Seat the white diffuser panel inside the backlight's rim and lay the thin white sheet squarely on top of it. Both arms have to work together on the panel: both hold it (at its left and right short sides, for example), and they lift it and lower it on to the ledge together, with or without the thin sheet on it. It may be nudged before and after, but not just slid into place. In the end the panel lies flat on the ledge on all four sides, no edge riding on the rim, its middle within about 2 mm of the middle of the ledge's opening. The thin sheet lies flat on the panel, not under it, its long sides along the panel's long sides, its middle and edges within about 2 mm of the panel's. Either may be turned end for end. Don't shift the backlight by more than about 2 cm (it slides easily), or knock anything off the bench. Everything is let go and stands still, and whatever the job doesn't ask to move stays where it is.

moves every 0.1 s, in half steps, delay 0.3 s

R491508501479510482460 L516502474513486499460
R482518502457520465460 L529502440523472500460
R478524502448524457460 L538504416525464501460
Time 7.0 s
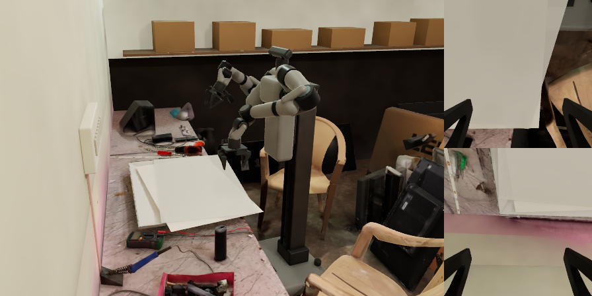C521 R479636761446583483533501405089e549628826 L512681652499600497593502537089e583593623

R483526500450522458473 L543510418525462496473
R482526502450524456489e502532494 L539508425527464497489
R484526503448524455500e503538492 L533504429526464499500
R483518506454528457500 L532504431524464498500
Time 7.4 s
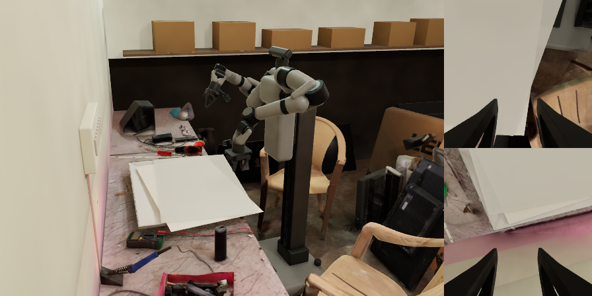C521 R475639760462586465519470406034e549630826 L518682645499599516586493551034e591588624

R481514510457530456500 L530506436526466499500
R489526507458528452500 L530506441527466497500
R491536507459528449500e515536488 L532508443527466495500
R493534508459528449500e516546485 L528508448529466498500
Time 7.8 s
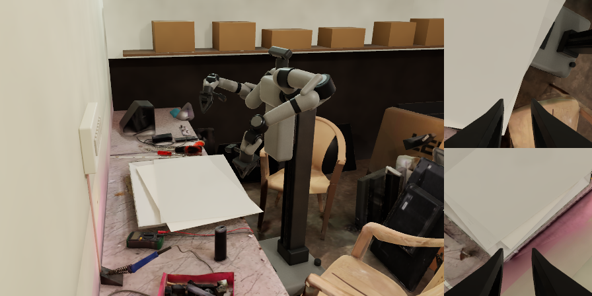C521 R472645761481579442488439421027e551635826 L524683634494593536571479567027e597583625

R492528510460528451500 L527508450529466498500
R491520512462530452500 L528508453529466498500
R496532511464530446500 L525508456529466498500
R500540511465530444500e531540480 L523512460527468497500
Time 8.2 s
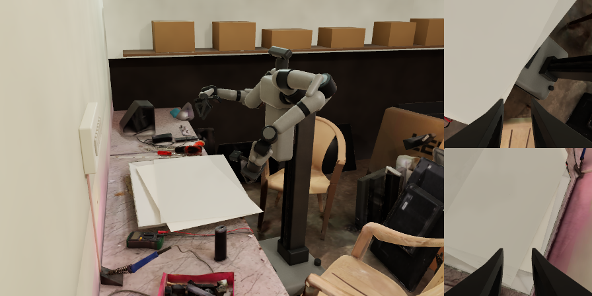C521 R471652761495563423450432447027e553641824 L529684624485583553553461575027e598583625

R500540513465530444500e533546474 L522512463527468497500
R505534510465528444500 L518512468530468498500
R506530507468524448500 L517514470530468498500
R509536505472522443500 L515516471529468498500
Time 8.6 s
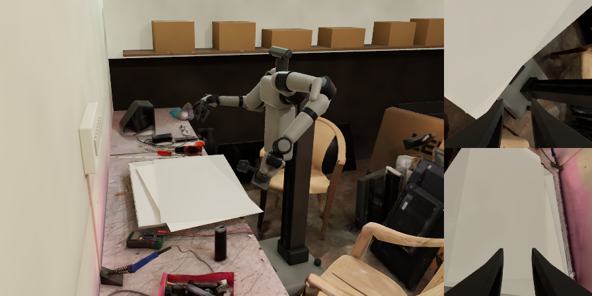C521 R469659764497544410418447477027e558645822 L534686616472571565534444576027e597586624

R510542508472522438500e531530475 L514516473529468496500
R513542511472522438500e533536469 L513516475531468497500
R514534509471522440500 L515518478531466497500
R512530507473520441500 L513520481531466497500
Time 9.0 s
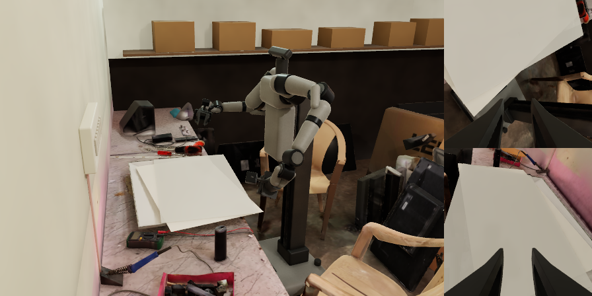C521 R469665765494526404402481501027e563649820 L537688611457556571517428567027e595592623

R515536506475522440500 L513520481531468497500
R518540509478522439500e531526469 L513520483531468497500
R522542510478522439500e532534461 L510522485531468497500
R520534510475524440500 L509524486531468497500
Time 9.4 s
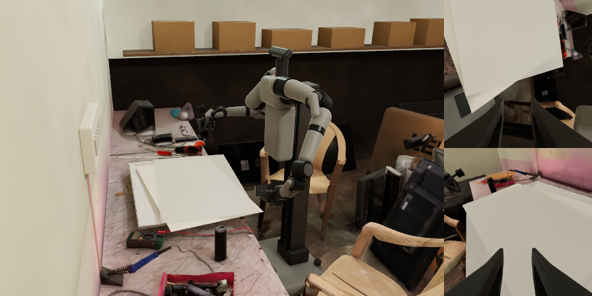C521 R471672767487511401405526516027e569654815 L539691607441541569502414551027e594599621

R519530507477524440500 L509524488530468498500
R523534508475522440500 L508526490531468497500
R526536512473522441500e515536452 L508526490531468497500
R527538514471522440500e512544438 L508550490522478498500
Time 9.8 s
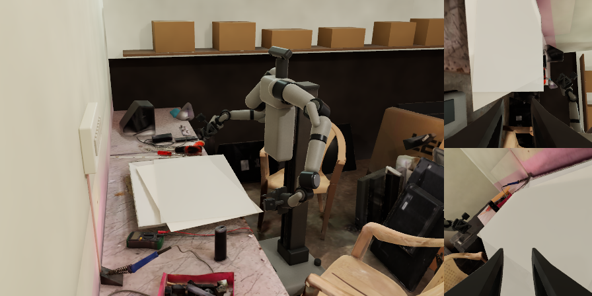C521 R475681770474505404430568522027e574658810 L540695604426527561491405530027e592608621

R524536515468524441500 L510576491511486498500
R523526513468522443500 L504556501507494498500
R526528512470522444500 L505526510505500498500
R514516509482514468500
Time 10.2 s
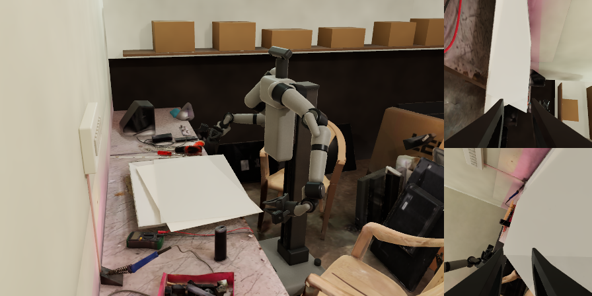C521 R481689771461502408470594515027e577664802 L541702600415518550486402511027e591617621

R500500500491506495500 L499492491
R496494499 L502496494
L503496492
L502498494
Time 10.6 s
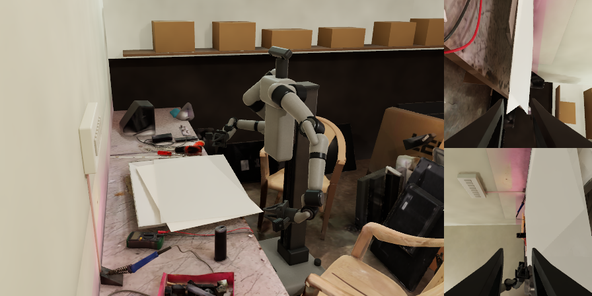C521 R485694773451502413501600502027e576671790 L542709602415516550486401508027e589625623

L501498498
hold
hold
hold
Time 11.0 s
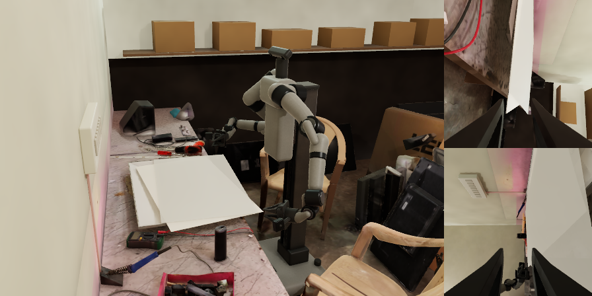C521 R485694773451502413501600502027e576671790 L542708602415517550485401508027e589625623

hold
L486518508507498509500
L472532513512498519500
L456532533515498523500
L454528549517500517500
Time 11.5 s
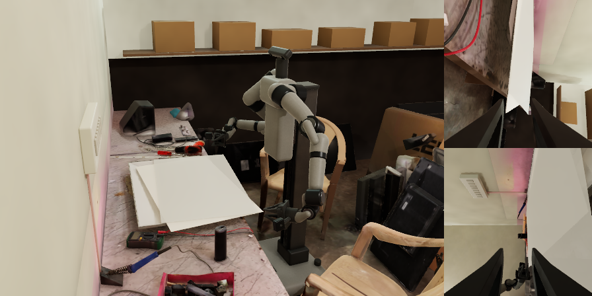C521 R485693773450501413500600501027e576671790 L542708601415516549486401509027e589626623

L452514542511500510500
L453506534504500506500
L473504520500500500473e515504501
L492500505498502499473e515504501
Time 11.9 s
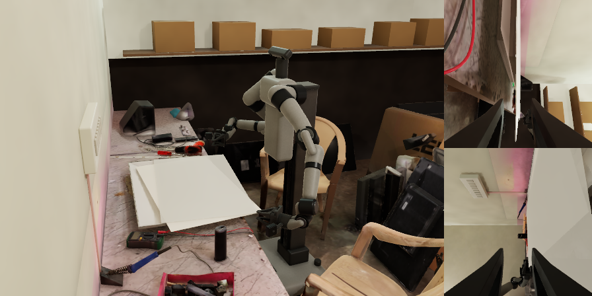C521 R485693773450501413500600501027e576671790 L534712605413501549499400501027e587637626

L506502496499500497488
L506508500501500498492
L504506500501500498492
L503502499500498500492
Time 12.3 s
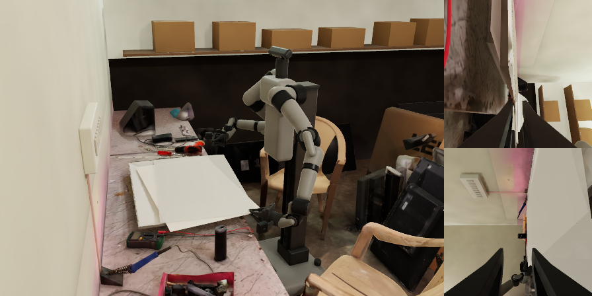C521 R485693773450501413500600501027e576671790 L527711609413498550502400499009e588638626

L498502493500496500492
L497502484500494500492
L495500473500490500492
L494500466500488500492
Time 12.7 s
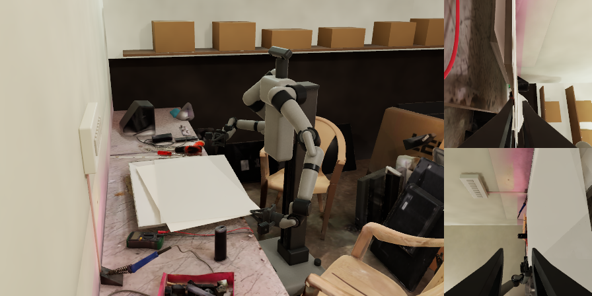C521 R485693773450501413500600501027e576671790 L528712608413499549501400499009e588638627

L492502465500488500492
L490502471500488500492e502520507
L491502484500492500492e512518507
L499506491501494498492
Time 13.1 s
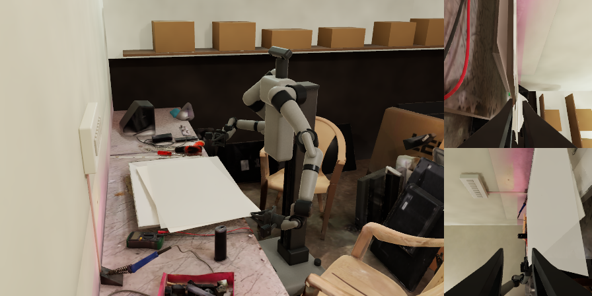C521 R485693773450501413500600501027e576671790 L528712602410499543500400499009e587640627

L502506490503494499492
L497502486500494500492
L495504490
L495500492500496500492
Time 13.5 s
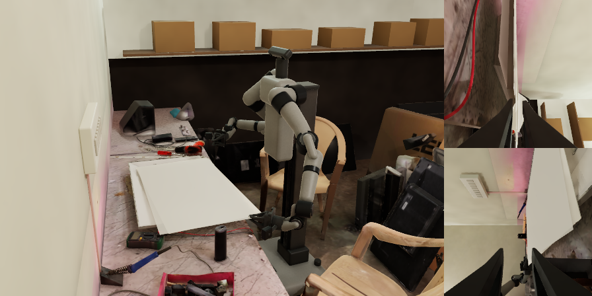C521 R485693773450501413500600501027e576671790 L527712598407500537500400500009e587642628

L495500492e511514506
L496502492500496500492e510516508
L498506493
L500508500501498498492
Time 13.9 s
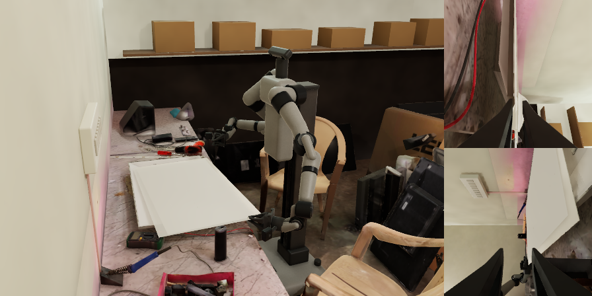C521 R485693773450501413500600501027e576671790 L525712595406499534501400500009e585644629

L497502501e508506503
hold
L502504501
hold
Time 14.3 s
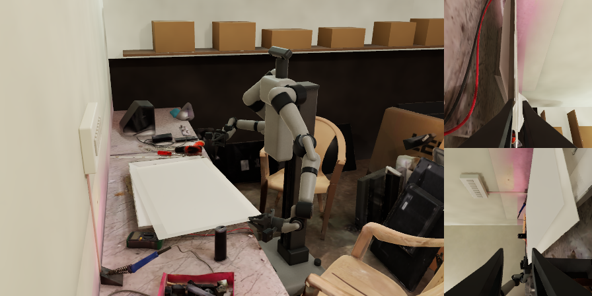C521 R485693773450501413500600501027e576671790 L525712594405499532501400500009e585645630

hold
L492500486496500499492
L486500475491500495492
L477502475491500495492e464508506
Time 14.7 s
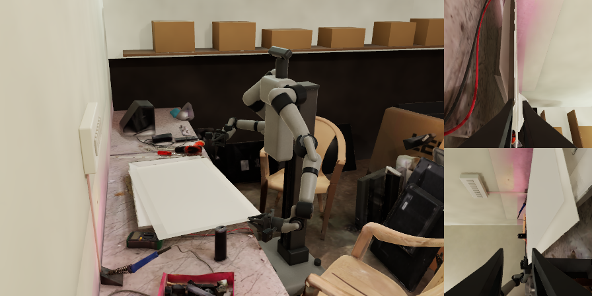C521 R485693773450501413500600501027e576671790 L525712594405499532501400500009e585646630

L478502479492502497492
L486504493497502501519
L492506504502502501519
L495504507506502502515
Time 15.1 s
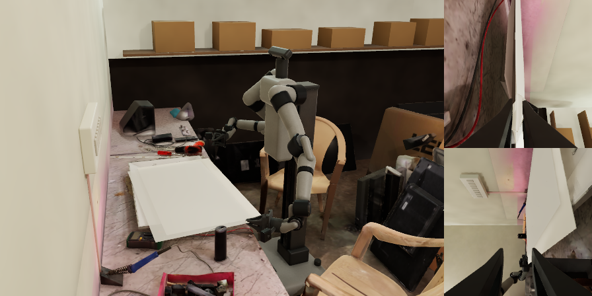C521 R485693773450501413500600501027e576671790 L523712589405506532496400507009e580646630

L497500503
Le507498498
L496498500e508498496
Le510496495
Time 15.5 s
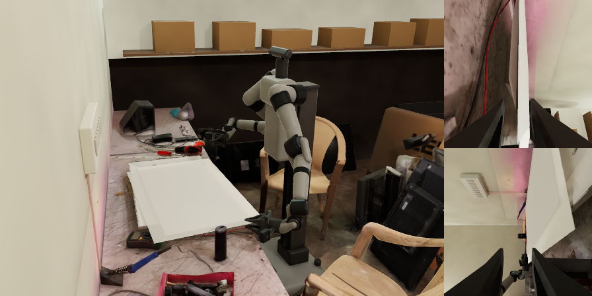C521 R485693773450501413500600501027e576671790 L522713588406508532494401509026e577647631

L511500528503508503500e548512503
L524502556507516505500e603530517
L538516546506512496500
L542520537505508493500
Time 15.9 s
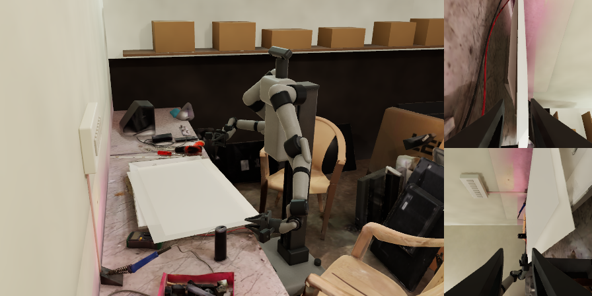C521 R485693773450501413500600501027e576671790 L521711589406505533498400508026e578648632

L528506538503510497500
L524500539501510498500
L518504520
L519510518501504496500e521490495
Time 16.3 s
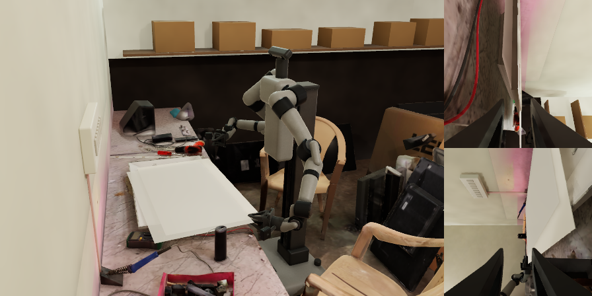C521 R485693773450501413500600501027e576671790 L526713599409501541500400502026e592652635

L514506520503506499500e520486492
L517506517499506497500
L512502513496506499500
L511502510
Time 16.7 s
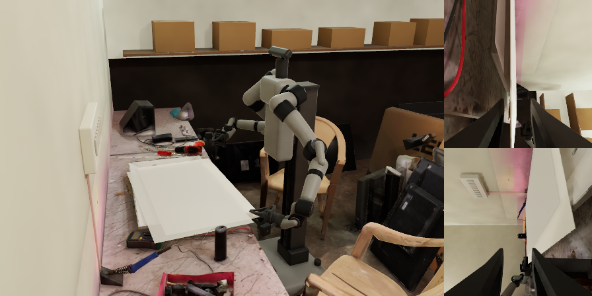C521 R485693773450501413500600501027e576671790 L528711605410499544501400499026e598653636

L508500507498504499500
L508502507
L506502507
L507502509498504499500e509488493
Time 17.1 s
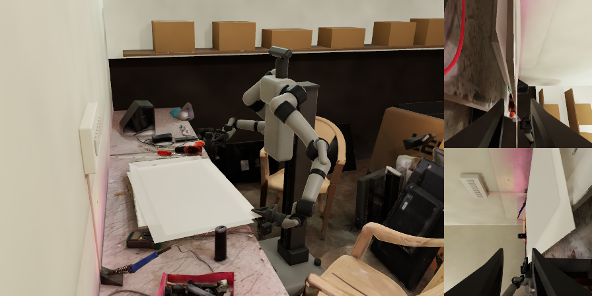C521 R485693773450501413500600501027e576671790 L530712608412499547501400499026e601652636

L507502505e508486490
L506504500
hold
hold
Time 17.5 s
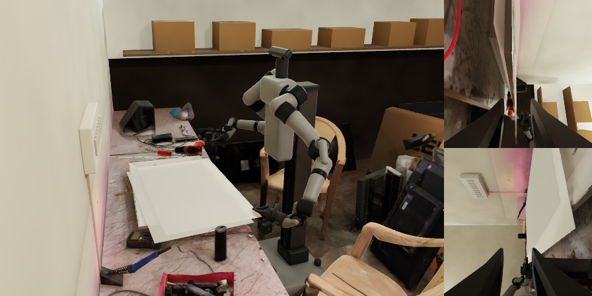C521 R485693773450501413500600501027e576671790 L531712610412497548502400498026e602652636

hold
hold
hold
hold
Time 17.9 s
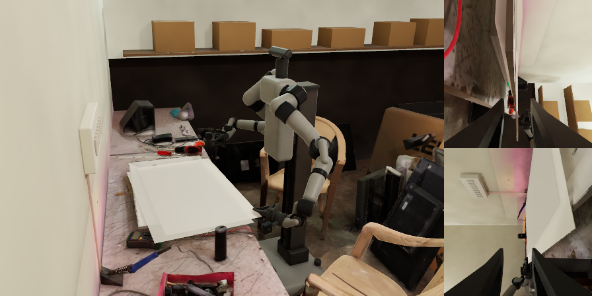C521 R485693773450501413500600501027e576671790 L531712610413498549501400498026e603651636

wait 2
L499500485
L499498468499502497500
L495492475500502500474
L487486489499500504474
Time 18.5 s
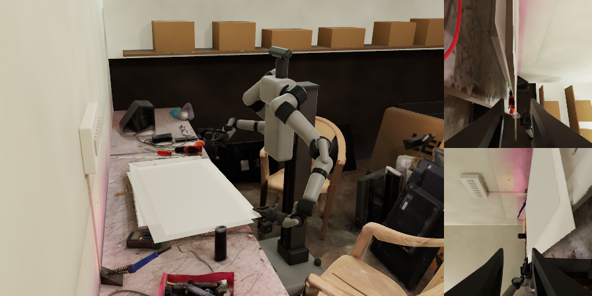C521 R485693773450501413500600501027e576671790 L532712610413499549500400499026e602651635

L495494502500500504488
L500502504
hold
L497498503
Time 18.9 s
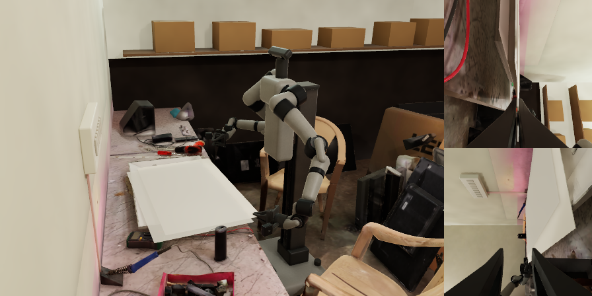C521 R485693773450501413500600501027e576671790 L532712605413502550498400501002e598649633

L507500511
L516506519502502501499
L524506526
L530504528501504498499
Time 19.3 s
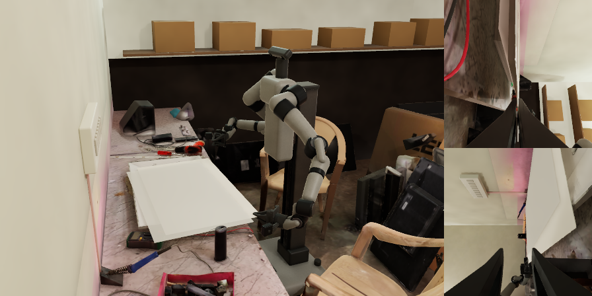C521 R485693773450501413500600501027e576671790 L532712606413501550499400501002e599649633

L531504531e538486501
L526504527499504497499e532484499
L521504518
L516504514501504498499
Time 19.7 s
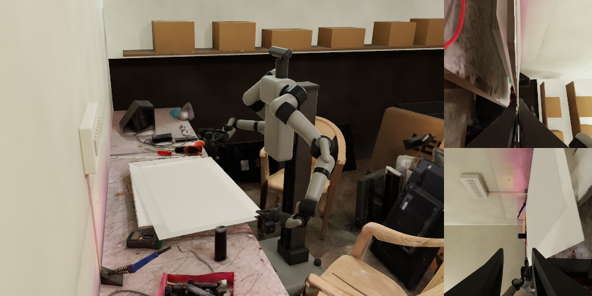C521 R485693773450501413500600501027e576671790 L536712611414499551501400500002e605649635

L510502508501502498518
L505502504501500498518
L504504501501500498514
hold
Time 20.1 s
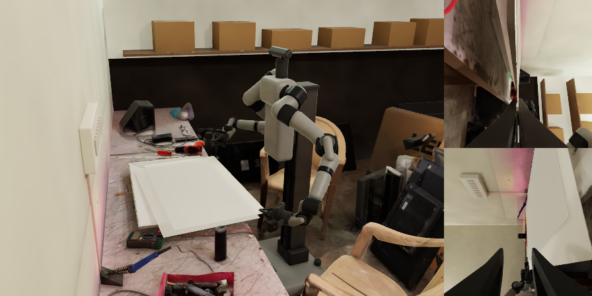C521 R485693773450501413500600501027e576671790 L539713614415500553500400500003e609648635

hold
hold
hold
L503498491500490500500
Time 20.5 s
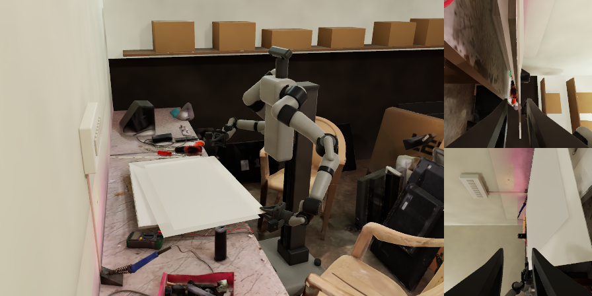C521 R485693773450501413500600501027e576671790 L539713615415500553500400500019e610648636

L504498482500482500500
L507502486501482498500
L508506501503490497500
L507504498501490498500
L503500491500488500500
L505502491502488501500
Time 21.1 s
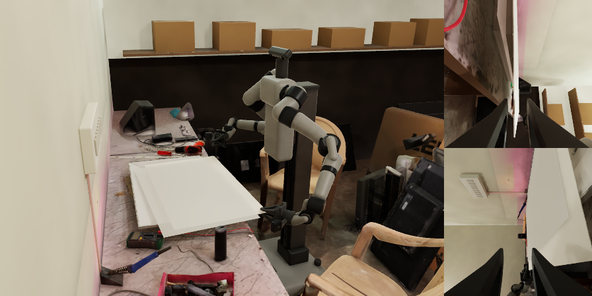C521 R485693773450501413500600501027e576671790 L540712611410501544500400501019e613649638

L506504496503488499500
L503500492501488498500
L502500494500492500500
L504504501
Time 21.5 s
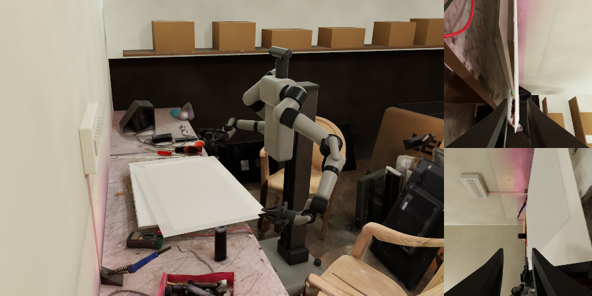C521 R485693773450501413500600501027e576671790 L541712609407500537500400501019e616650641

hold
hold
hold
hold
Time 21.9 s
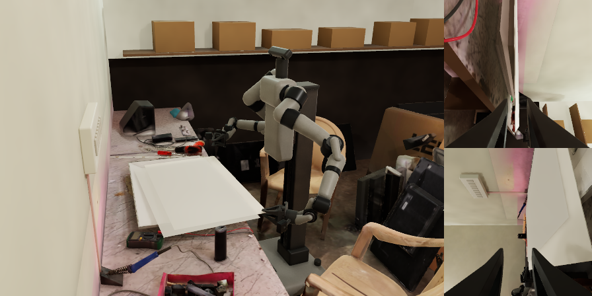C521 R485693773450501413500600501027e576670791 L541712609406500533500400501019e618652643

R507528509 L495498502503500499500
R515556516 L489498507
R520552514 L490498505
R519554513502502494500 L496498500
R513562511
R512548507e501488522
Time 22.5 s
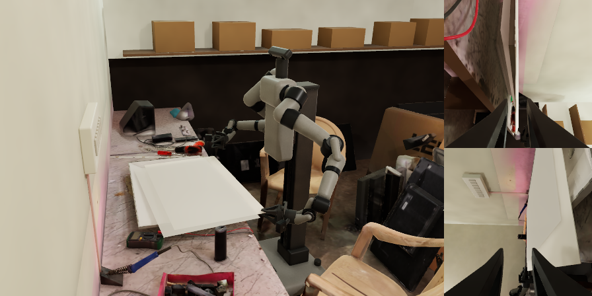C521 R486698775450499413498600500027e577668795 L540712609406501533499400500019e618652644

R499534491
R487534476501502498500
R489532472
R482514479
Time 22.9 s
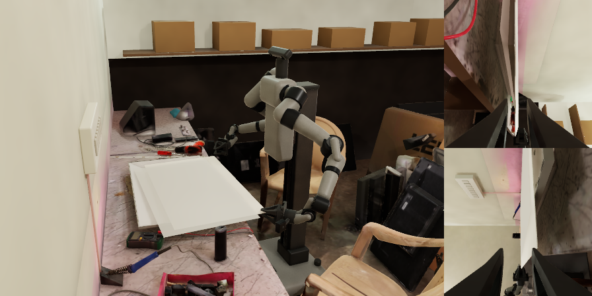C521 R488707776449500414500600500027e578666798 L540712610406501533499400500019e618652644

R484508481
R486506480
R487502482e494514476 Le493510506
R490502486e495512479 Le493510506
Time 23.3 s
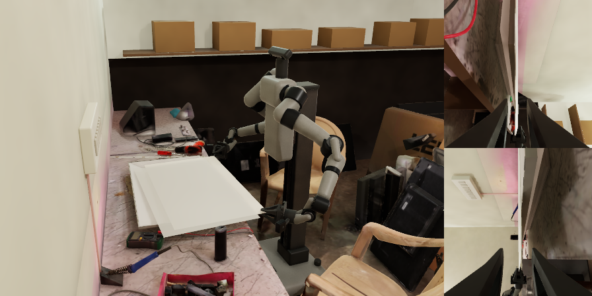C521 R486711771449500414501600500027e576668797 L540712610406501533499400500019e618652644

R490498486
R492500486
R494500487500502500500
R494500487
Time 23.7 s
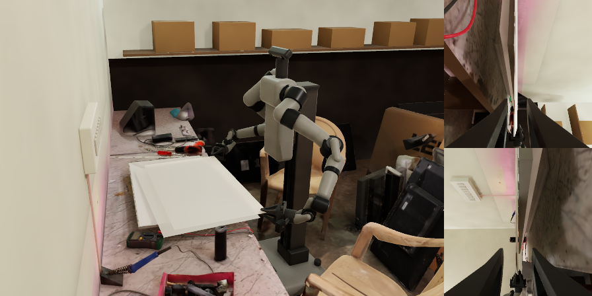C521 R483712768448500414501600500027e575670793 L540712610406500533499400500019e617653644

R496500488
R496500492500498500473 L500500500501502503481
R498500493500498500473 L500500500502502501481
R500500496500498500488 L499500502500500500494
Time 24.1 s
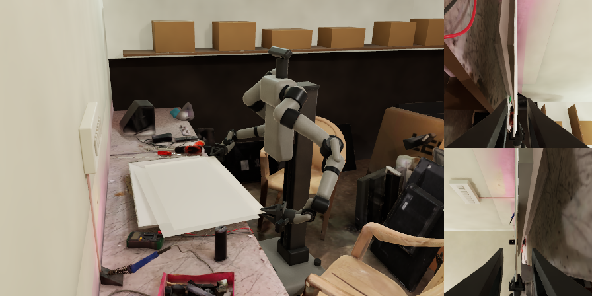C521 R482713767447501415501600501027e575671792 L540712610406500533500400500019e617653644

hold
hold
hold
hold
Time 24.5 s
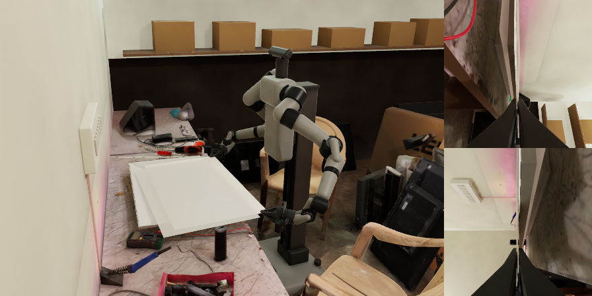C521 R482712767447500415500600500002e575671791 L539712609406500533500400500002e617653644

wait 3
R498486499 L497484501
R496470499 L494468500
R487456501500502500499 L478458502
R478450502 L463456503501504503499
R464452506499504504498 L445458503501504503499
R454458509499506504498 L431464502501506503499e468516495
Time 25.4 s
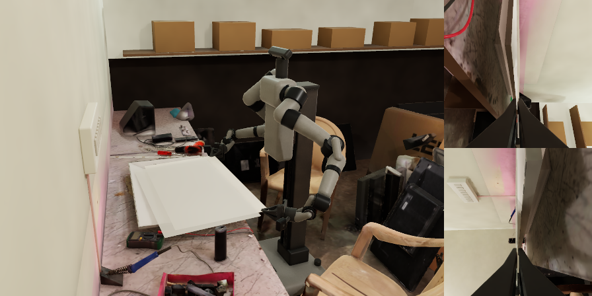C521 R482711766448503415503600502002e574672790 L540709609406503533497400500002e618653645

R448470508499506504498e468500512 L421470501500506504499e455518490
R449480511497506503498e471494526 L419480500500506504499
R467492509 L444490503
R471494509500502500498 L454496504
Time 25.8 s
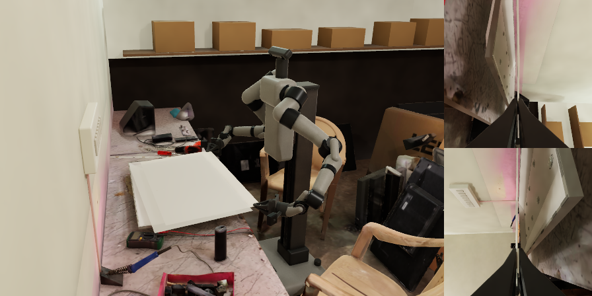C521 R475704767446503416503600502002e570674787 L530703609406503535497400500002e615654645

R470496506 L454498502501502503499
R469494508499504502498e485490529 L452498502
R479496505e497488531 L466492500499502502499
R488498504 L472496500
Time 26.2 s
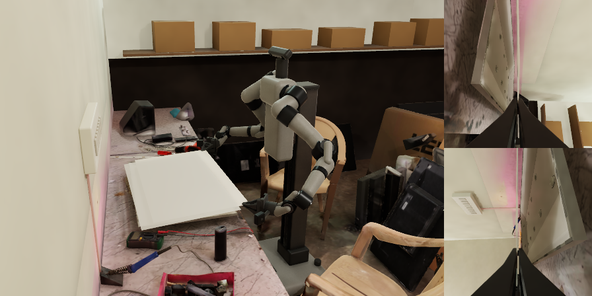C521 R468704769443504418504600502002e565673789 L519703610407503538496400499002e608656642

R489504507 L476502502
R488500504 L476502502
R487494501 L478498502500502504499
R489494502e496492516 L480496501
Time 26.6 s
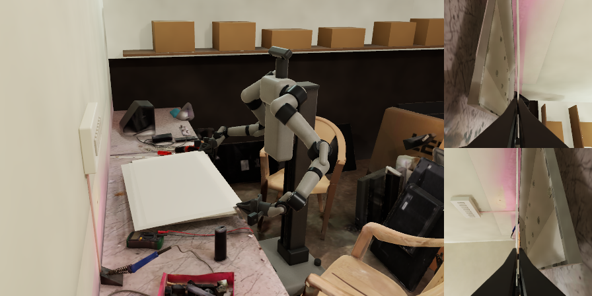C521 R465705770442504418504600502002e563672793 L514704610408504539495400499002e604656640

R491492501e500492517 L485492501
R495496502 L487494501
R496500505497502501498 L487500501
R495502502 L487500501
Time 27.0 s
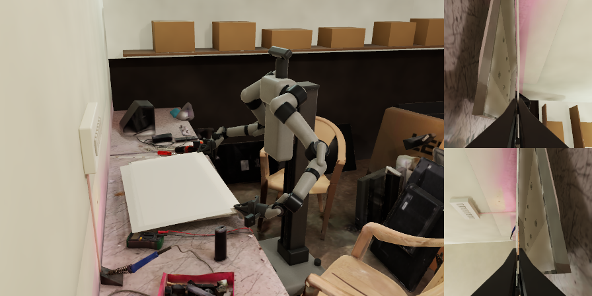C521 R463706770442505418504600503002e562671795 L511706610408504539495400499002e601656639

R495498502 L487496501
R494492500 L489492500
R496490500 L493492502
R496490500 L493492502
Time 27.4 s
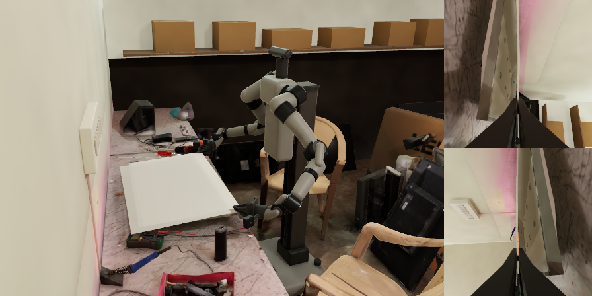C521 R463708770442504419505600502002e561670796 L510707610408504540495400499002e599656639

R496490500 L493492502
R496490500 L493492502
R497494501 L493494502
R497496501 L495496502
L497498501
